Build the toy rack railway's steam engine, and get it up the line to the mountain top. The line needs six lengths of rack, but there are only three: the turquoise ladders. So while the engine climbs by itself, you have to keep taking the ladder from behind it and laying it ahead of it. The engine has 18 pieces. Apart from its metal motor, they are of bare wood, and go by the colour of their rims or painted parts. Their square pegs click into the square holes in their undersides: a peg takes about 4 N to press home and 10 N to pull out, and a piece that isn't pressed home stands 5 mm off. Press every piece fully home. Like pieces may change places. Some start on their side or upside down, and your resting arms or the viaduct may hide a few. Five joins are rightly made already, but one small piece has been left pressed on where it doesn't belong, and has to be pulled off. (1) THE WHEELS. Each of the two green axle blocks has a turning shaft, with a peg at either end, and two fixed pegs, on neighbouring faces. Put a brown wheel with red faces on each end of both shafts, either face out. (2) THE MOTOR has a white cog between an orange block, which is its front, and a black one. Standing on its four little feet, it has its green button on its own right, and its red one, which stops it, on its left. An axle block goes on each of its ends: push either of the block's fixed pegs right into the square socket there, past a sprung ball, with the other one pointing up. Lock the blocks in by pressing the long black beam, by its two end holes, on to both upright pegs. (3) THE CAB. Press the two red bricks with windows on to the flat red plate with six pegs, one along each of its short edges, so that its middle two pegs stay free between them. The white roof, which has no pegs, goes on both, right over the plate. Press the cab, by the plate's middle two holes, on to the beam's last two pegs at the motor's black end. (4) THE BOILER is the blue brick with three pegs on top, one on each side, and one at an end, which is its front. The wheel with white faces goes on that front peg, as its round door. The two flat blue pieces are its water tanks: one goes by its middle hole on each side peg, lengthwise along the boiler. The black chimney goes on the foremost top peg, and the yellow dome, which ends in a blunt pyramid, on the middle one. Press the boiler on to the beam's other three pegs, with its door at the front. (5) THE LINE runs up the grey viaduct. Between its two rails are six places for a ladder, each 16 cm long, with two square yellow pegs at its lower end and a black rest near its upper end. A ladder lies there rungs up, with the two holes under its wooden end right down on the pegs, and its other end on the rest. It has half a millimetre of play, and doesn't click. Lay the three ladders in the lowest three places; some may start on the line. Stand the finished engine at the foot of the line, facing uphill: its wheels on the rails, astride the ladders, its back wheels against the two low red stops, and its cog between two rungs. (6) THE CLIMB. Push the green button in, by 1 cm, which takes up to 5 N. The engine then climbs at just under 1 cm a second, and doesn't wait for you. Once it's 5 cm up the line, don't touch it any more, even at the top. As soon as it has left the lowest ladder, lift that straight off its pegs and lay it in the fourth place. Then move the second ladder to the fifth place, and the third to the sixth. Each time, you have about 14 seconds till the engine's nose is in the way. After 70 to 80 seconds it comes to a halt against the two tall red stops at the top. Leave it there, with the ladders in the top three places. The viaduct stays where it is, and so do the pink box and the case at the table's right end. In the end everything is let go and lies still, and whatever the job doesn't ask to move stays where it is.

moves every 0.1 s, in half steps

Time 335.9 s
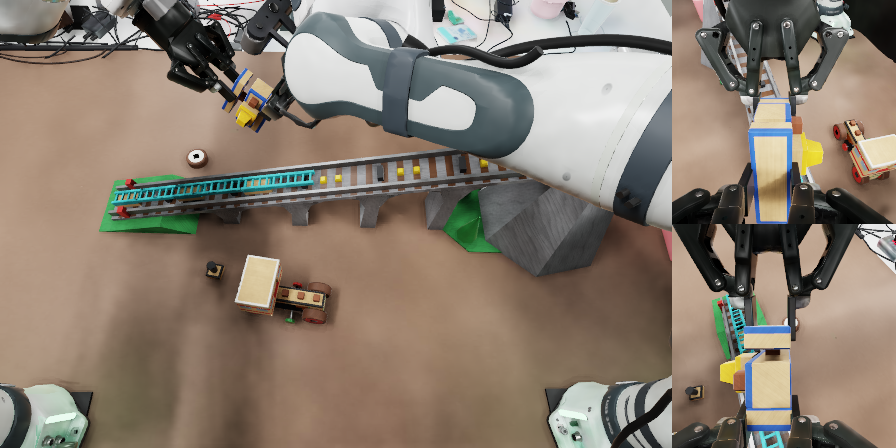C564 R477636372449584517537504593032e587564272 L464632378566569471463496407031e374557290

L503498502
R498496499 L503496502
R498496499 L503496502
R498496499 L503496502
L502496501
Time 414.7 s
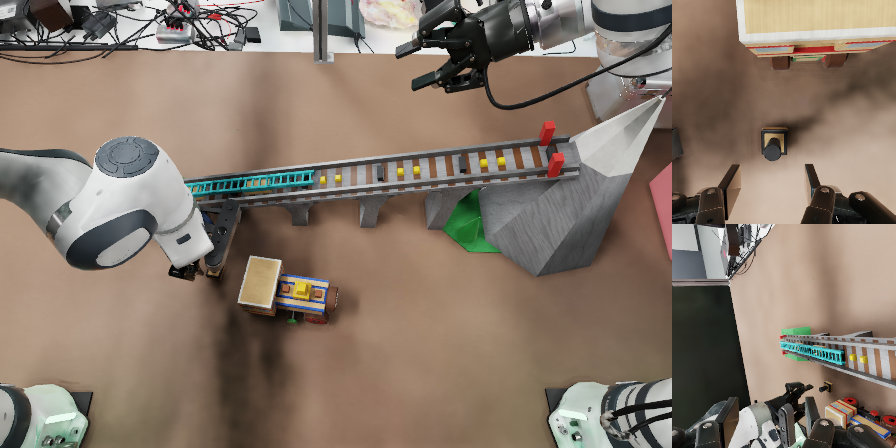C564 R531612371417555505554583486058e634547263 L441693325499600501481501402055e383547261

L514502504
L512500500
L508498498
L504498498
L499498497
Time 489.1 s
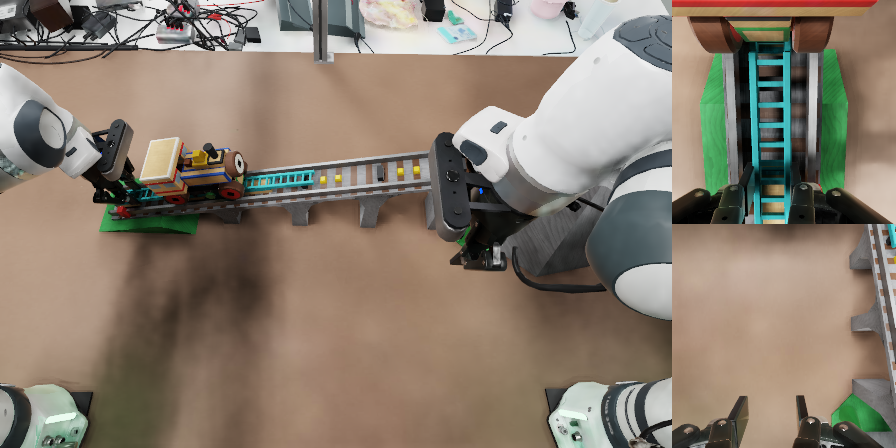C564 R550635307487599500501500600042e657550241 L395702366525597500498500400031e376554285

L501502498500500500469
L497488498500500500469
L491470499500500500469
L479426499
L466386498
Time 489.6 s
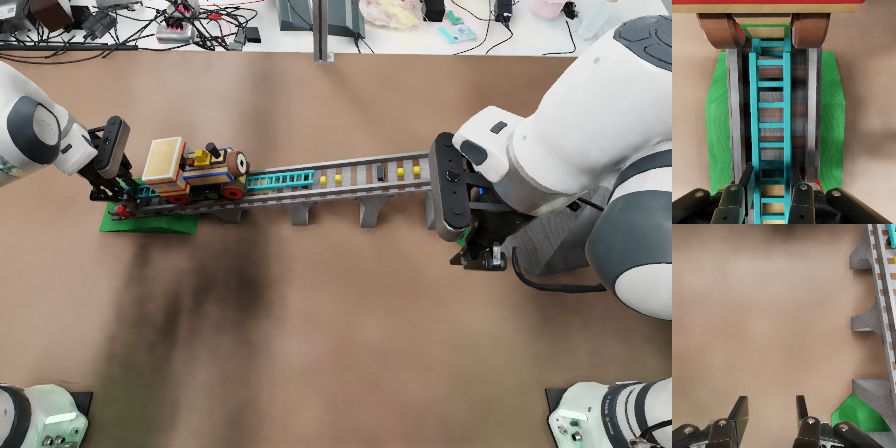C564 R550635307487599500501500600042e657550241 L394698367525597500498501400031e374552281

L443338498
L420306496
L437290496
L462288497502494501490
L546334498504494500490
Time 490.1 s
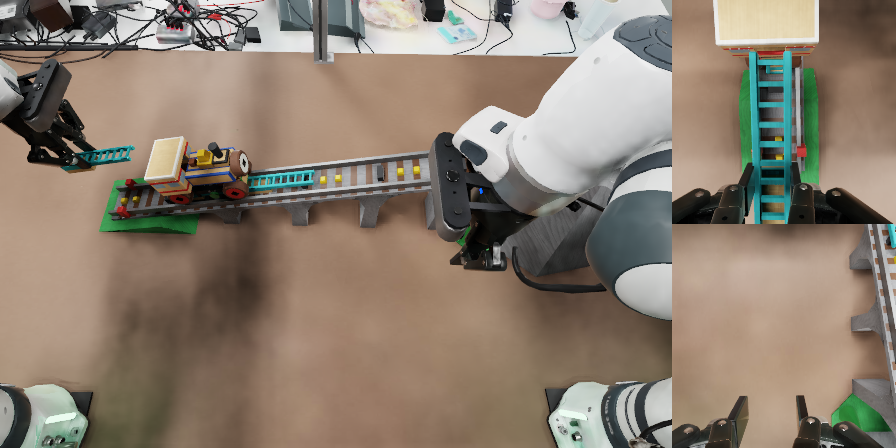C564 R550635307487599500501500600042e657550241 L387662366529596501496503400031e369546259

L618380500506494499490
L673424498506496499490
L704448501505496496490
L712454506506494494490
L710452514507494493490
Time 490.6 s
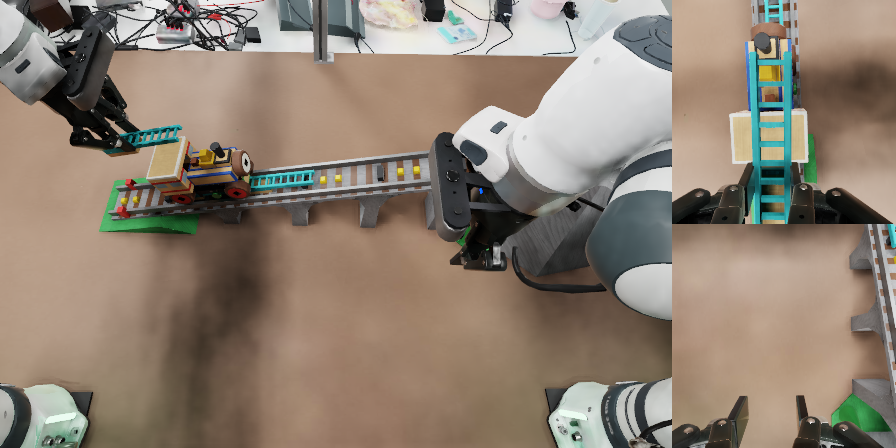C564 R550635307487599500501500600042e657550241 L416648363532595505496507400031e370545249

L708448518508492491490
L709446523507492488490
L714450526507492488490
L719454529507494488490
L725464531505494489490
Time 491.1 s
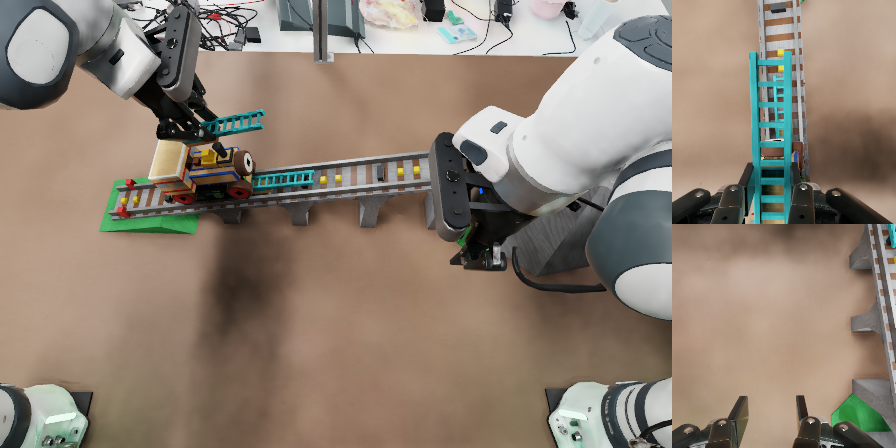C564 R550635307487599500501500600042e657550241 L459635361539591513497515401031e376546252

L729472533504494490490
L720516535494494501490
L714556538488494512490
L687608540480494521490
L664646542473494528490
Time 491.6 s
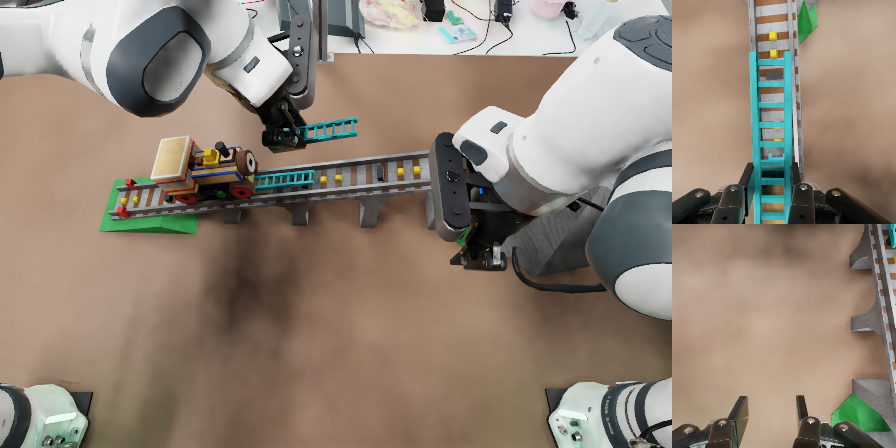C564 R550635307487599500501500600042e657550241 L495639359535593510496512401031e388551270

L624652543474494526490
L597642545479494522490
L563604546487492513490
L538570542495492509490
L517534537499492506490
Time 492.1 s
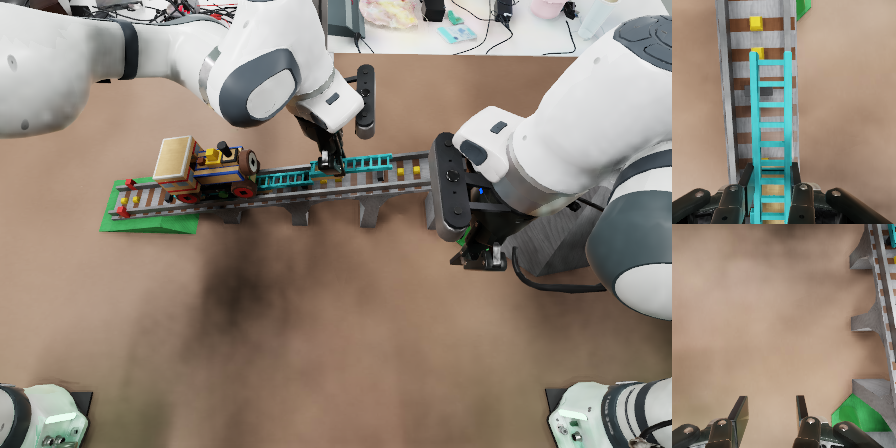C564 R550635307487599500501500600042e657550241 L510662361526597499495500400031e402563289

L504512531501492506490
L502502527502492504490
L500502526502492504490
L499506525501492506490
L498506522501492506490
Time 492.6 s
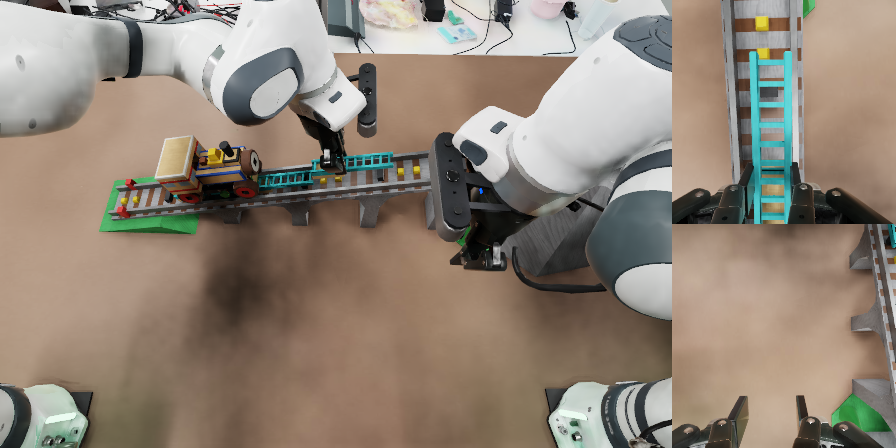C564 R550635307487599500501500600042e657550241 L510662362525597499497500400031e403565291

L501508522501494503490
L504508517
L504510509
L502506504
hold
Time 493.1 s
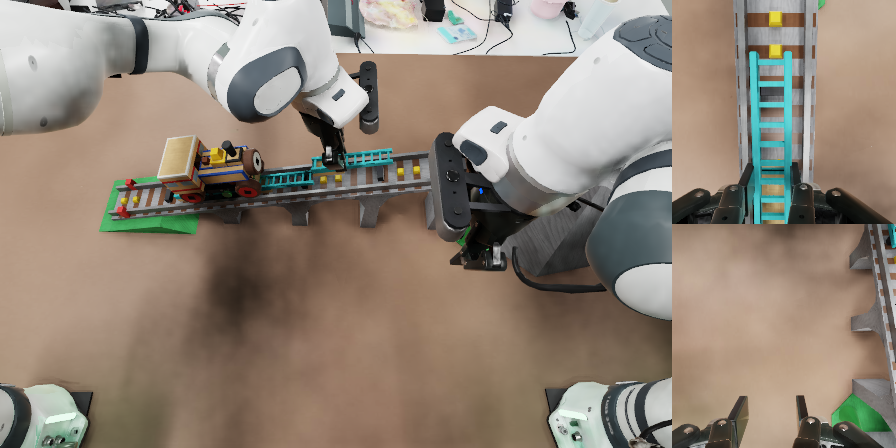C564 R550635307487599500501500600042e657550241 L510663364524597500499500400031e404566292

hold
L499496497
L499496497
L498496496
L498498496
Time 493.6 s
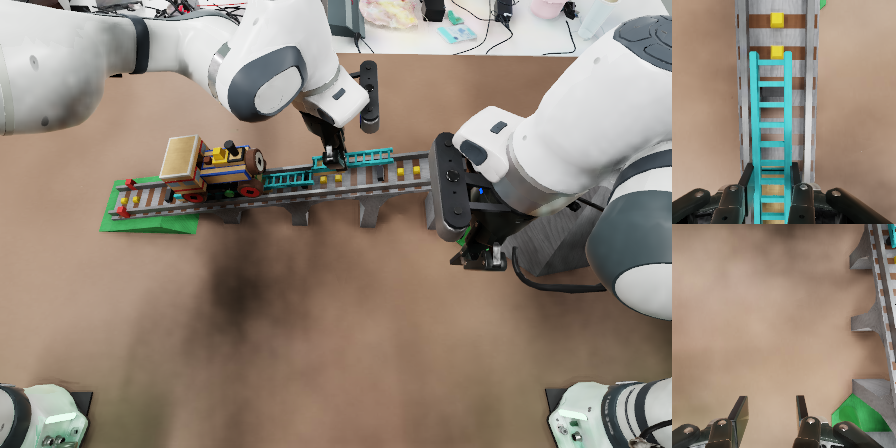C564 R550635307487599500501500600042e657550241 L510663365524597500499500400031e404566292

L498498496
L498498496
L498498496
L497498498
L497498498
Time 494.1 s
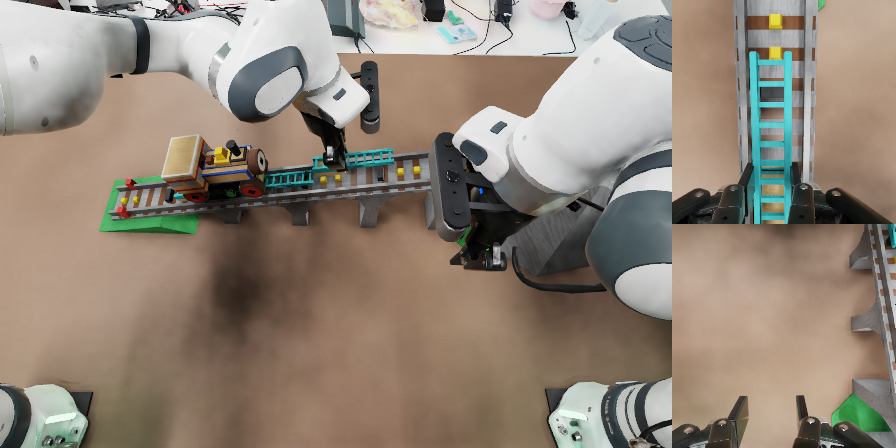C564 R550635307487599500501500600042e657550241 L511663364524597500499500400031e404566292

L496498500
L496498500
L497498498
L497498498
L497500498
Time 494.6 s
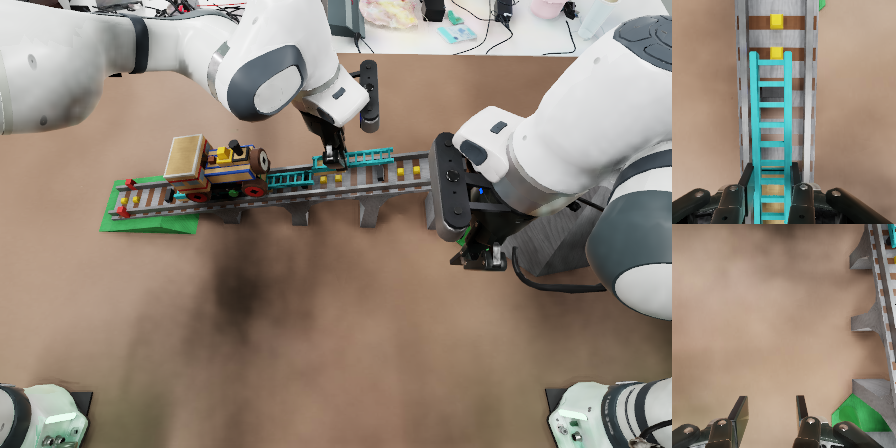C564 R550635307487599500501500600042e657550241 L511662365525597500499500400031e404566292

hold
hold
hold
L504512498
L511524497
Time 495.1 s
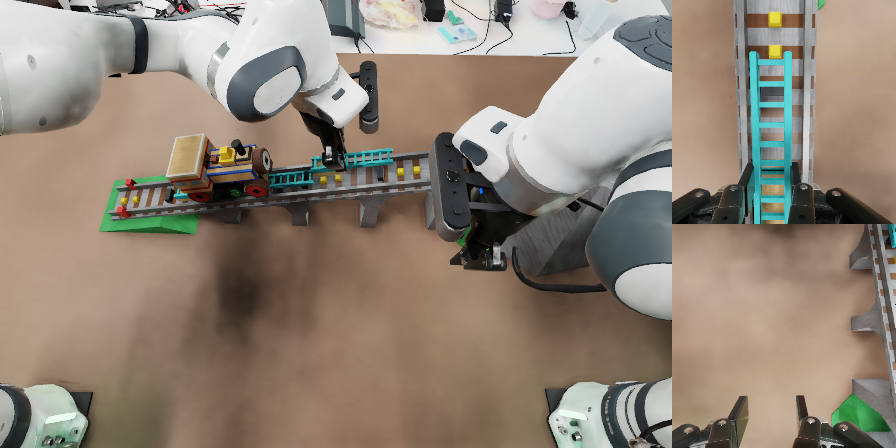C564 R550635307487599500501500600042e657550241 L510663364524597500499500400031e404566292

L510532499
L509538501
L510540506
L511542509
L512538512
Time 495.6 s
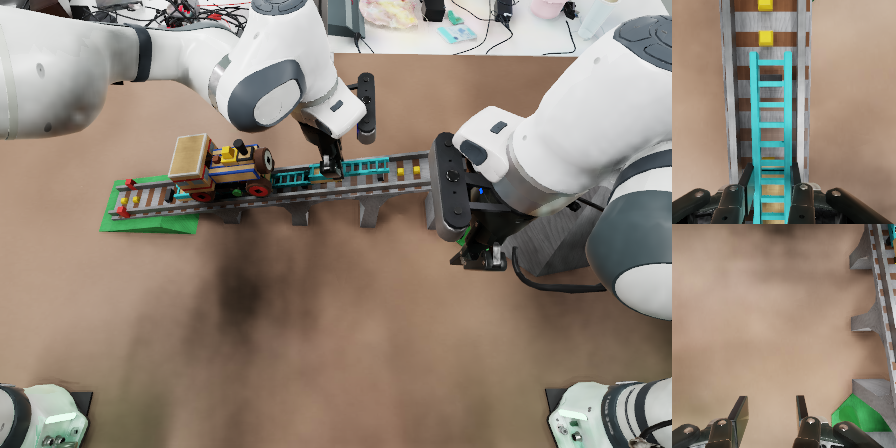C564 R550635307487599500501500600042e657550241 L509668362523597499498500400031e404566292

L513534513
L515528514
L515528514
L515528514
L515528514
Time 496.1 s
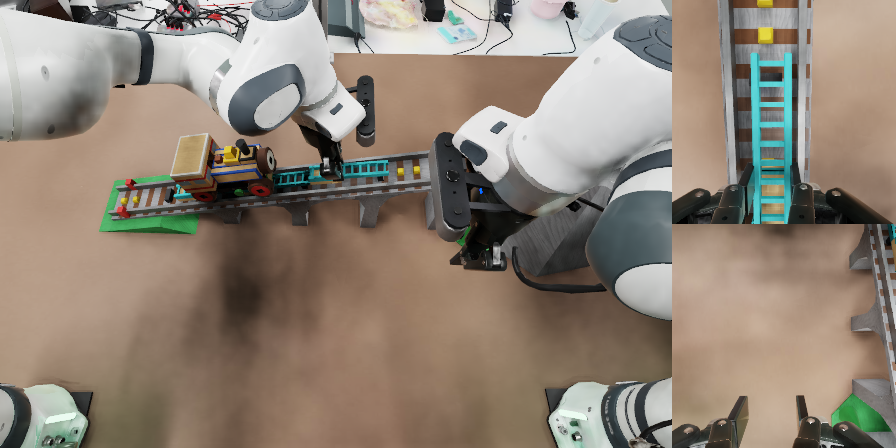C564 R550635307487599500501500600042e657550241 L509669363523597499498500400031e404567293

L513528513
L513526513
L513524510
L511518509
L509518508
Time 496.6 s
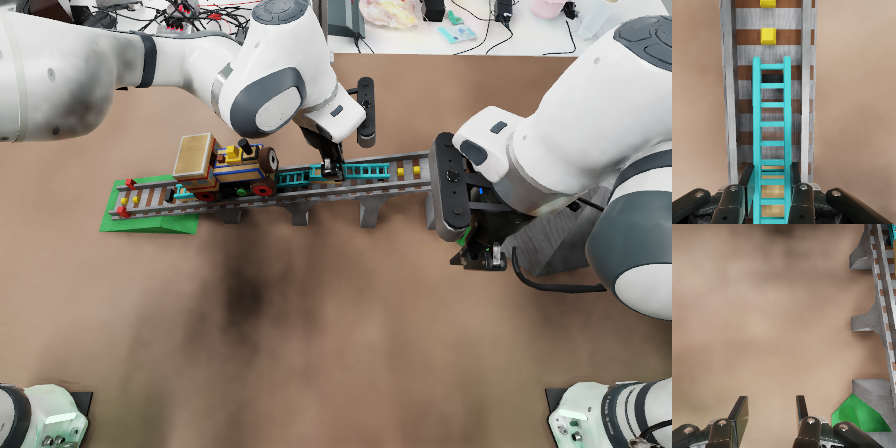C564 R550635307487599500501500600042e657550241 L510670363524597500498500400031e404567293

L509518508
L509518508
L509518508
L509518508
L509518508
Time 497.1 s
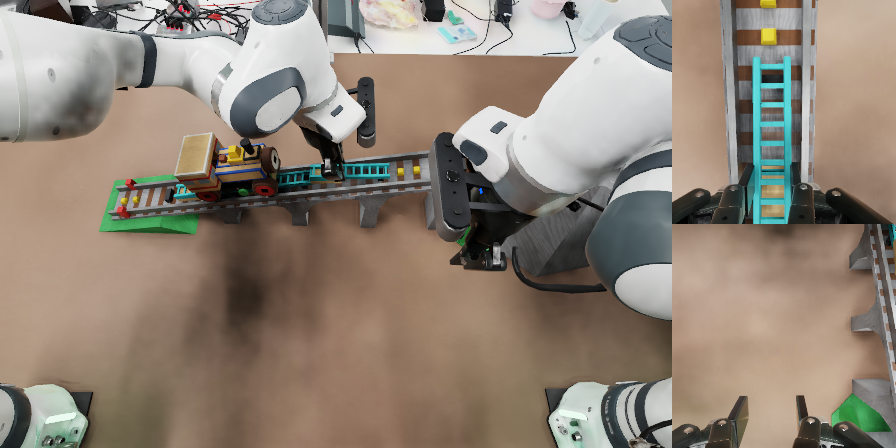C564 R550635307487599500501500600042e657550241 L510670363524597500498500400031e404567293

L507518507
L507518507
L507518507
L507518507
L507518507
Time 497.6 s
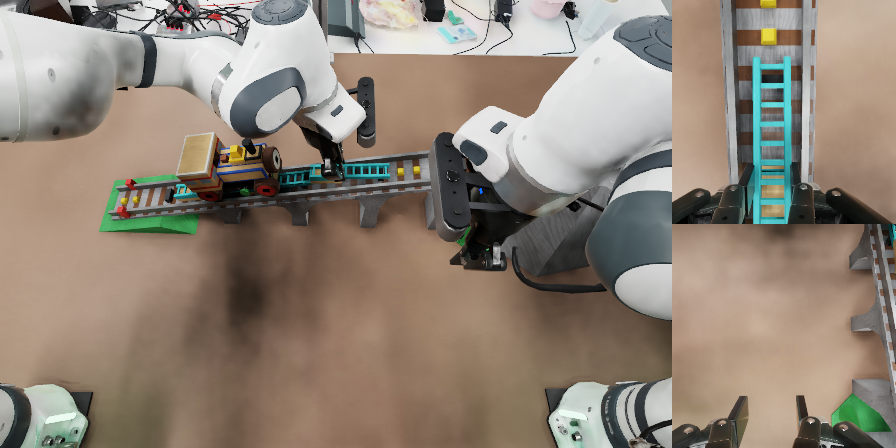C564 R550635307487599500501500600042e657550241 L510670363524597500498500400031e404567293

L504502505
L498488503
L506488506
L512488507
L512488507
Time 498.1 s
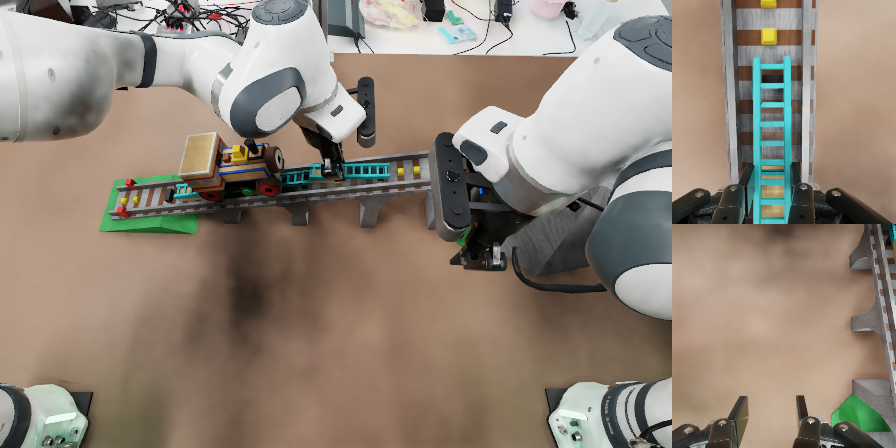C564 R550635307487599500501500600042e657550241 L510670363524597500498500400031e404567293

L512488507
L512488507
L510488506
L510488504
L507490500
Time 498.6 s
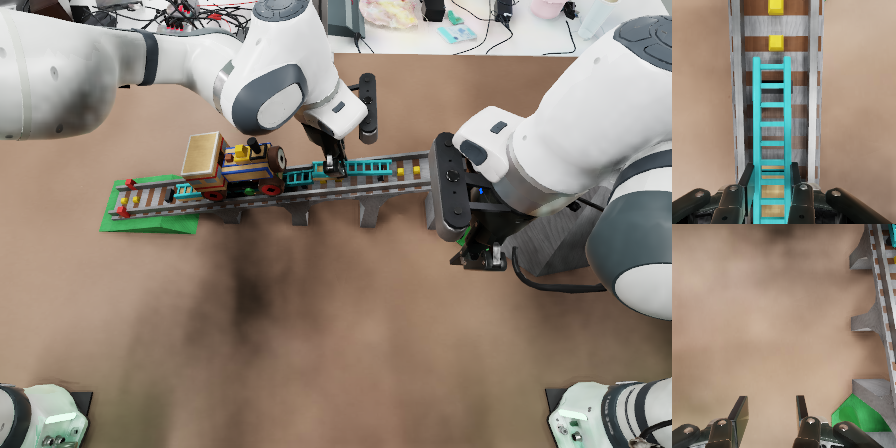C564 R550635307487599500501500600042e657550241 L511669365525597501499501400031e405568294

L503494495
L501496494
L499498494
hold
hold
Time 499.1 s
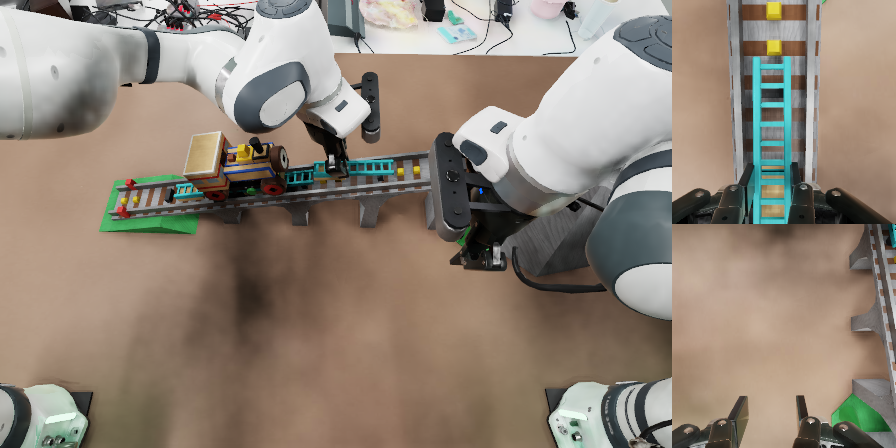C564 R550635307487599500501500600042e657550241 L512668364525597500499500400031e405568294

hold
hold
L496508500
L493514500
L493520500
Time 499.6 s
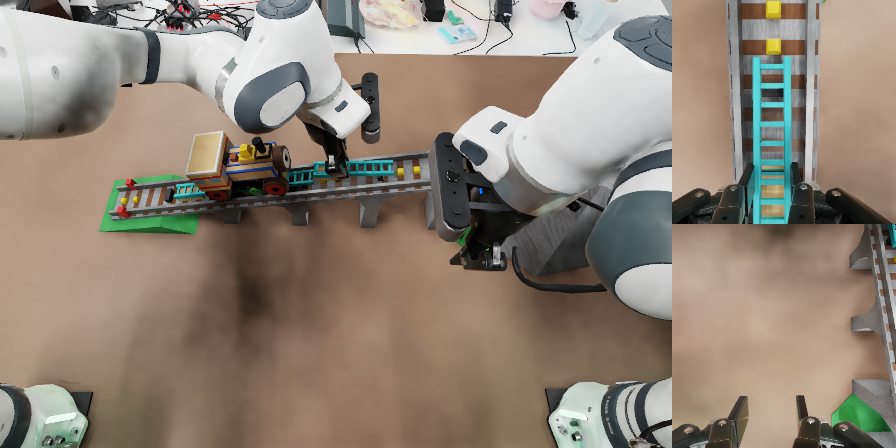C564 R550635307487599500501500600042e657550241 L511669364524597500499500400031e405568294

L493522500
L494520501
L494518501
L496516502
L496516502
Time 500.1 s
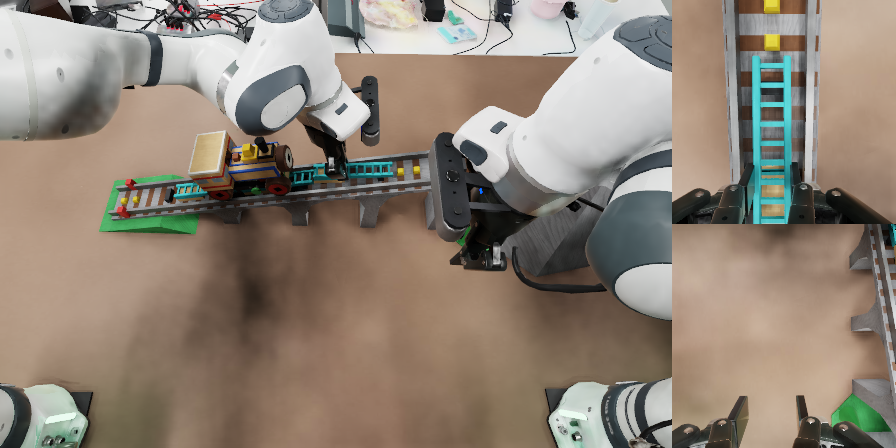C564 R550635307487599500501500600042e657550241 L511670364524597499499500400031e405569294

L496516502
L496514502
L496514502
L496512502
L494508501
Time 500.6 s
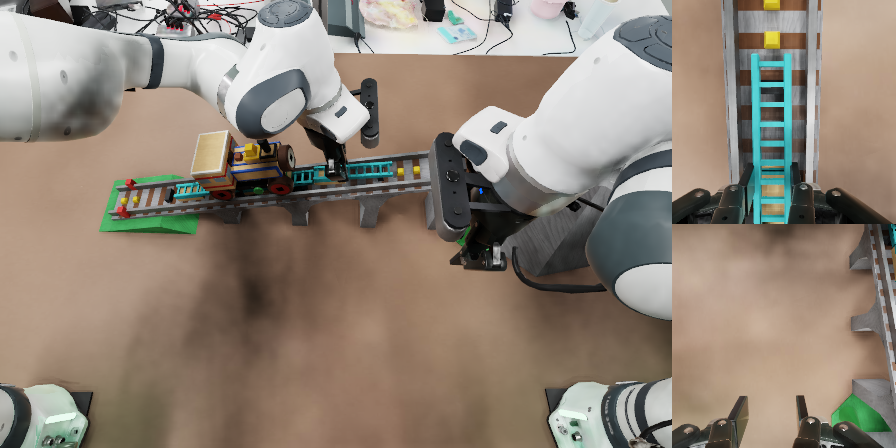C564 R550635307487599500501500600042e657550241 L511672364524597500499500400031e405569295

L494506501
L496502500
L496502500
L496500500
L496500500
